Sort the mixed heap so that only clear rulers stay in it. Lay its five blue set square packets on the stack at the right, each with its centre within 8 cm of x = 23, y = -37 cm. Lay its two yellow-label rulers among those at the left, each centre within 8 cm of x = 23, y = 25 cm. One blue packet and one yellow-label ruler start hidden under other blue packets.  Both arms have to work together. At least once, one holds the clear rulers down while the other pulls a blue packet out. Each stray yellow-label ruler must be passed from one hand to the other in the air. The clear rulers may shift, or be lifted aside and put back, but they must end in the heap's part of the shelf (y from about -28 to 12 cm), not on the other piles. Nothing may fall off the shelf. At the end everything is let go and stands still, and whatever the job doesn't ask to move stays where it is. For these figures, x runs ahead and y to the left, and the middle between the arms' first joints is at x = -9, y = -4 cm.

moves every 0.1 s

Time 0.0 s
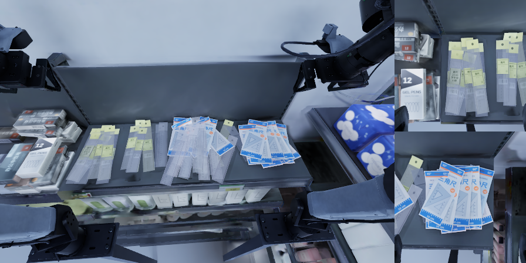C550 R580569348495590543600501509098 L403566338496588547600500509098

R494507500500498500500 L508505500501504500500
R488515501499496500500 L516510500502508500500
R473532501498491500500 L536522500505518500500
R460542502499487500500 L552527501509526499500
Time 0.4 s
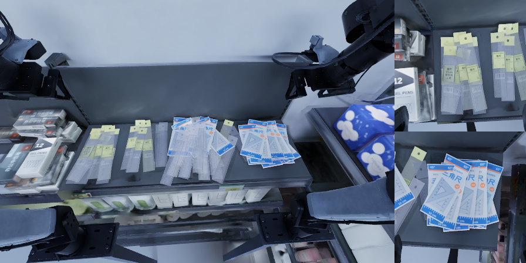C550 R575577348493592538599501516098 L409573336500589545600500499098

R451550503500485500500 L565531503513532498493
R449552507502486500500 L569531507515535496493
R449552511503486500500 L571531512516536495492
R448551513504486500500 L572530514517537493500
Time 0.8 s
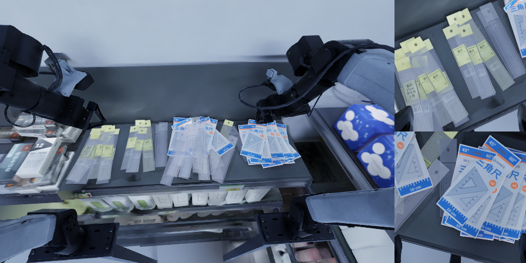C550 R558598346487594530593502536098 L431588333521586547593497464089

R448551515504486501500 L574530514517537492495
R446555516502486501500 L575528514517537490500
R447557516502486500500 L577527513516537489494
R446555515502486501500 L577527514516537487500
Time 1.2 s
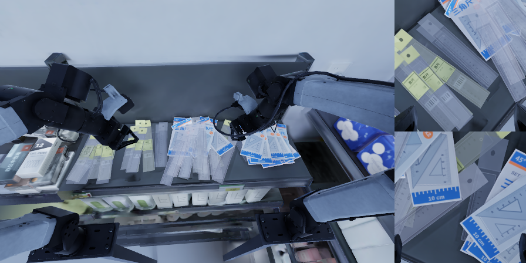C550 R541618346483596524585502553098 L452604333544580541573495432082

R455543514503489501500 L579528513514538486494
R465531513503492502500 L580528512513538485500
R479515511504497502500 L582525512513539484495
R489505508503499502500 L583524510512539482500
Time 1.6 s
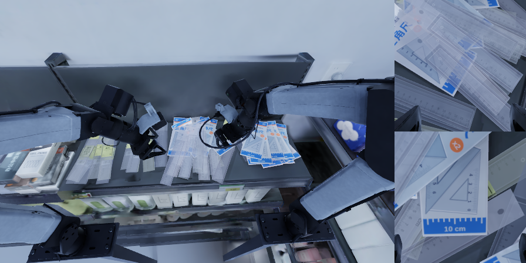C550 R531628349480595523580502561098 L475620334563574522543491410076

R495501504 L582520510511538482495
R497502501 L581515510510537481500
R498503499 L569501512511531482500
R499503499 L554495509510525484500
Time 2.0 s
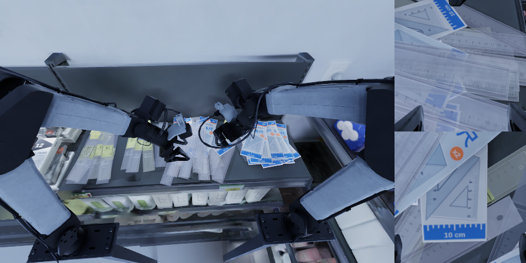C550 R530628350479595525580501561098 L496630337575566502511490401072

R499503498 L532490503507516488500
R499502498 L518489499504510491500
R499501498 L510491497502507493500
R500501499 L508492497502505495500
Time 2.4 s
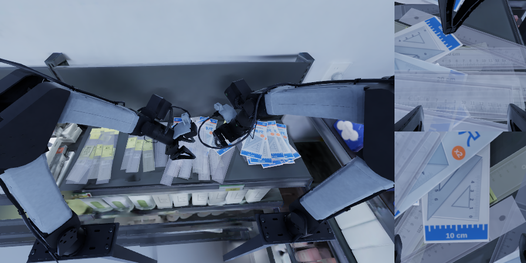C550 R530628350479595525580502561098 L500629338579562498503494400072

L507493498501504495500
L507494498501504496500
L506495498501503497500
L505497499500502498500
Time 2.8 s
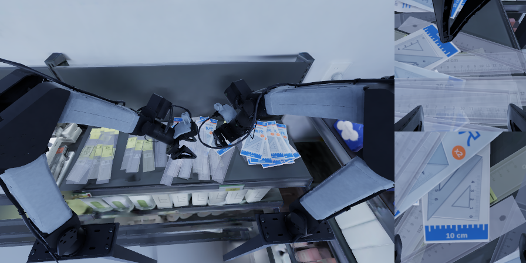C550 R530628350479595524580502560098 L502628337580559497500495400072

L503499499
hold
hold
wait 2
R500505499 L500505500
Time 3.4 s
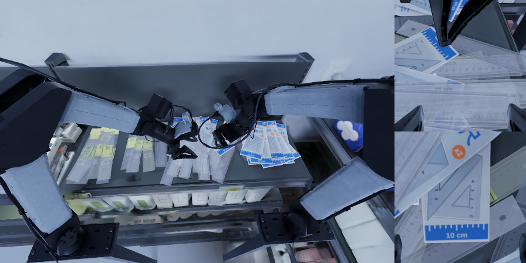C550 R530628350479595524580502560098 L502628337581558496499494400072

R500510498 L501509500
R500520497 L503519499
R498527497 L504526497
R496527499 L502528496
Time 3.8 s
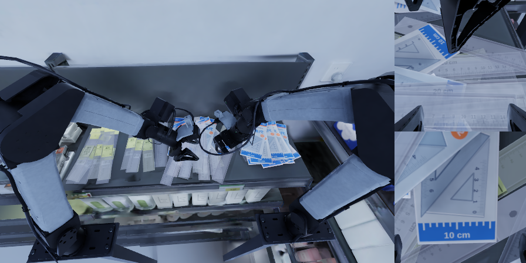C550 R531636347481596521580502560098 L504633337581558495498495400072

R494524502503499502500 L499526497
R494515506504499502500 L498520500
R494509508505499503500 L497518500
R494506508504500502500 L495519497498498502500
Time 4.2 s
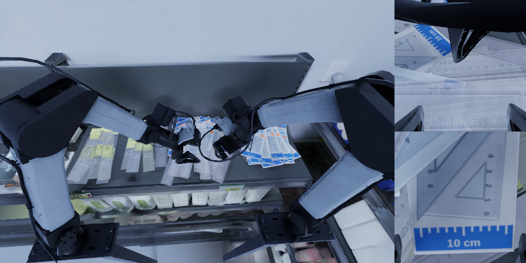C550 R531641346481596521580502561098 L505636338583555496496498400072

R495507507504500502500 L493520496497497504500
R495507507504500502494 L492519495496497505500
R495507507503499502494 L491519494495497506500
R495508506503499502490 L491519494495497506500
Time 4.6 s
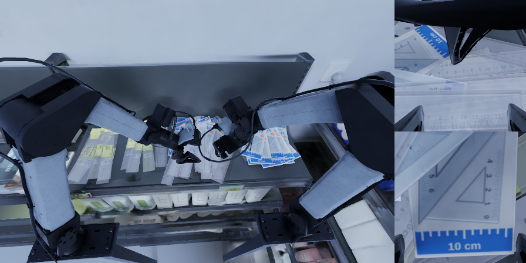C550 R531641347480595524580501560092 L506636338584554496496499400072

R496508504502499501493 L491519494495497506500
R497508503501499501490 L491519494495497506500
R498509502500499500493 L491518494495497506500
R498508501500499500490 L491518494494497506500
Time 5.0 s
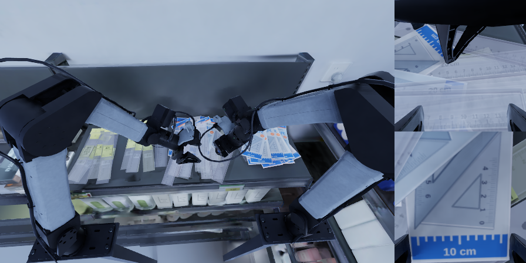C550 R531641348480595525580501560081 L506636338584554497496501400072

R499507500499499500493 L491517494494497506500
R499502500500500500493 L492516494494497506500
R499498500500501499493 L492515494494497506500
R503496498501506497493 L492515494493497506500
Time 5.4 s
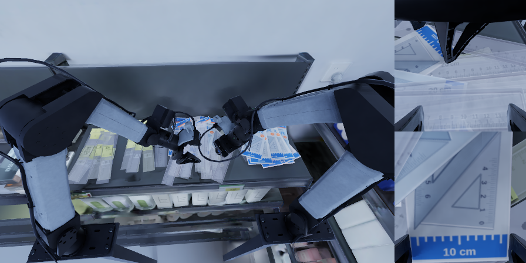C550 R530641348480595525580501560080 L506636338585553497496501400072

R506495496502512495504 L492515494493497506500
R509495493503520494500 L492515494493497506500
R514496492504526493500 L492515494494497506500
R516496494503530493500 L492515494494498506500
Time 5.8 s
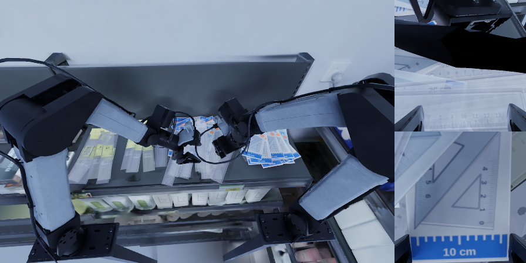C550 R531640346489595531588495548080 L506636338585553497496501400072

R517497495502532493490 L492515494494498506500
R518497498502534494504 L492514494494498506500
R519497500501535494500 L492514494494498506500
R520497503501535495500 L492513494494498506500
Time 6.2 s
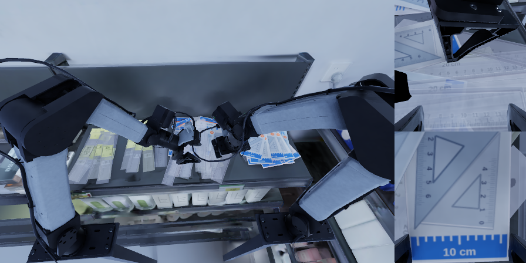C550 R532640344499595531597493524080 L506636338584554498496501400072

R521497505501536495490 L492513494494498506500
R529494506503532496490 L492513494494498506500
R536492507504527497504 L492513494494498505500
R537490505504518498500 L490503494494498505500
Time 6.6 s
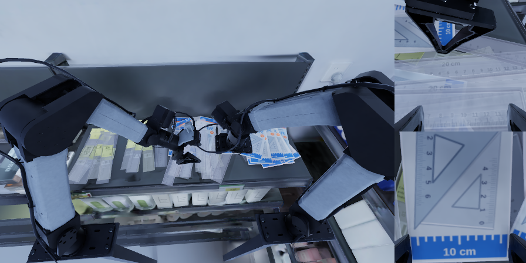C550 R537640345507595530600493496080 L506637338584554498497501400072

R534488502503510500500 L488494495494498505500
R522488501503505500500 L482481493494494508500
R512488503503502500500 L479469490494490509500
R504491503 L475469486496479513500
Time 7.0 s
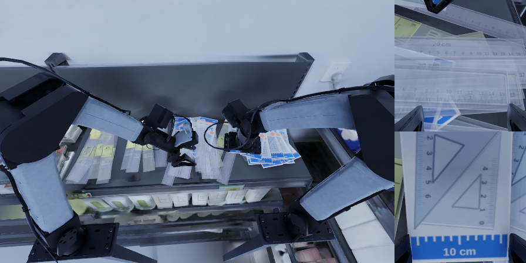C550 R544639345510595530599494488080 L499637334576564498505491401072

R503492502 L477466487500471513500
R502492502 L480468490503463514494
R502492502 L484468495504459514494
R502493502 L485469501502455513495
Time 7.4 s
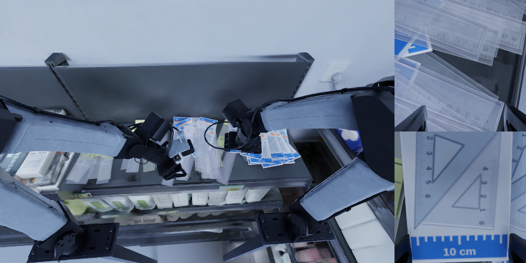C550 R544638345509595530599494489080 L489636323553584514539490409066

R502494502 L484470503500452512500
R502497502 L482474501497450511500
R501499501 L484473501495450509500
R501499502 L487471501494450504495
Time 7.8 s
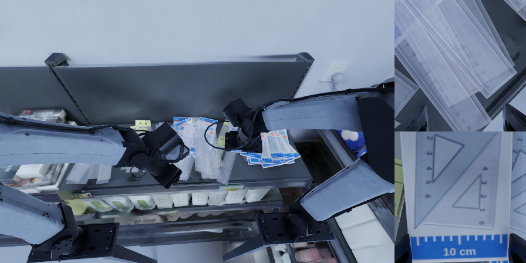C550 R545637345510595531599493490080 L479637316520595523577499436064

L488473499493451502495
L493479498494460498500
L499482499495469496500
L509481504500481492500
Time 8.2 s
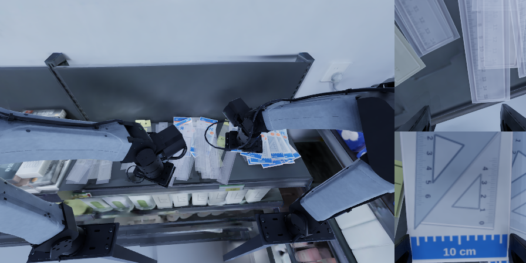C550 R545637345510594531599493489080 L470636312499599517595506471060

L518479510503490489500
L524478514506496487500
L527478516507499486500
L528478517507500486500
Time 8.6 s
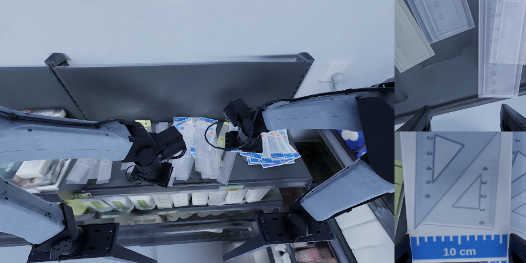C550 R545637345510594531599493489080 L469636311496599515597507477060

L528478517508501486500
L525480515507501487500
L519485510505501490500
L513490506503501493500
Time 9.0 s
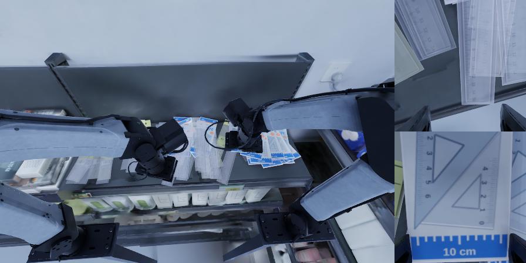C550 R545637345510594531599493489080 L474632315505598520597500478060

L508496503501501496500
L503499500
hold
hold
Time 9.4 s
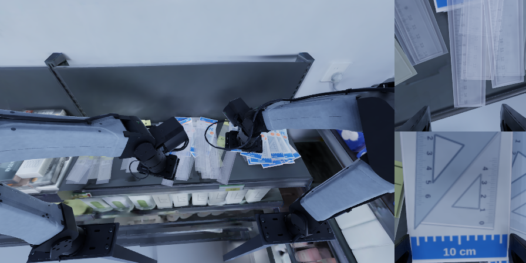C550 R545637345510594531599493489080 L476631315508597521597497477060

hold
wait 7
R502496499 L499504497
R505492498 L500507495500499501500
R517483495500498501500 L501516491500497501500
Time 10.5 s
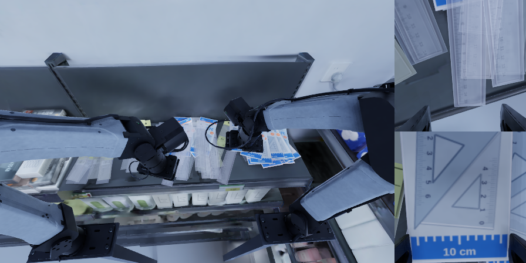C550 R546635345510594532599493489080 L476631314508598521597497477060

R528476492500496501500 L503525488500496500500
R546476486499492502500 L502531491500495500500
R559485477497487502500 L502534495501495501500
R562505472495484501500 L502528500501496500500
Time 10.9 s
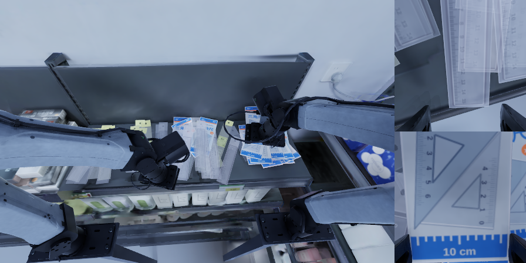C550 R563625345507593537599497487080 L476640310507598519598497478060

R554519471493480502500 L503522502502497500500
R531531477493480502500 L503516504502497500500
R513535485495481503500 L502514504502497500500
R496528494499484504500 L499512502
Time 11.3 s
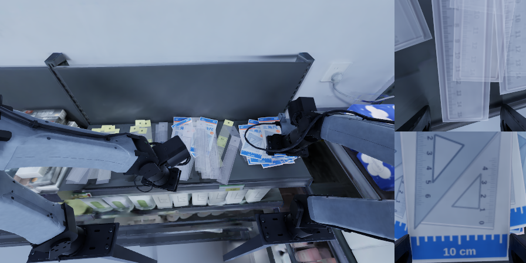C550 R578632338505595531600496497080 L477642311509597521598496479060

R492522500501488504500 L498511500
R492515502501492503515 L497511499500498502492
R492511501501495503515 L496512498499498502492
R493508499500496503510 L497512498499499502490
